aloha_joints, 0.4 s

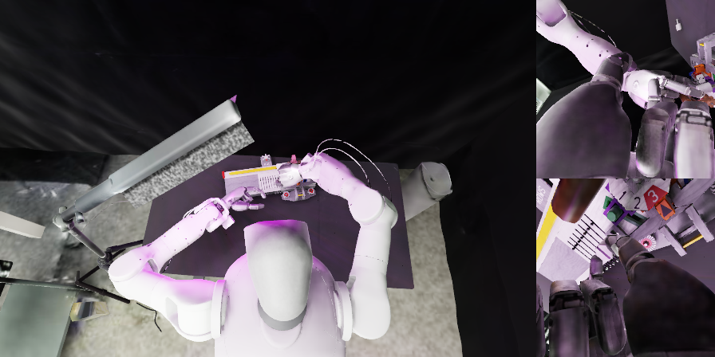R joints 103 -16 -47 58 -125 -46 30, 535 -26 102, 43 22 -88, 20 -97 -14, 18, tips -42 -82 196, -42 -109 197, -26 -79 97, -5 -80 91, 14 -85 82. L joints 47 -62 22 108 -47 -1 2, 391 63 200, -20 -96 -20, 91 -10 -41, 36, tips -45 79 194, -44 126 194, -22 83 95, -3 85 90, 15 90 78. Camera 7 29 1301, 40 1 -91, 1 -100 -1
[0.823, -1.089, 0.389, 1.878, -0.813, -0.015, 0.035, 0.38, -0.045, 0.079, 0.194, -0.044, 0.126, 0.194, -0.022, 0.083, 0.095, -0.003, 0.085, 0.090, 0.015, 0.090, 0.078, 1.799, -0.272, -0.814, 1.013, -2.187, -0.808, 0.520, 0.18, -0.042, -0.082, 0.196, -0.042, -0.109, 0.197, -0.026, -0.079, 0.097, -0.005, -0.080, 0.091, 0.014, -0.085, 0.082]

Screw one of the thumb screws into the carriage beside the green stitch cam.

[0.823, -1.089, 0.389, 1.878, -0.813, -0.015, 0.035, 0.40, -0.045, 0.079, 0.194, -0.044, 0.126, 0.194, -0.022, 0.083, 0.095, -0.003, 0.085, 0.090, 0.015, 0.090, 0.078, 1.785, -0.264, -0.818, 0.998, -2.189, -0.813, 0.515, 0.00, -0.042, -0.082, 0.196, -0.042, -0.109, 0.197, -0.026, -0.079, 0.097, -0.005, -0.080, 0.091, 0.014, -0.085, 0.082]
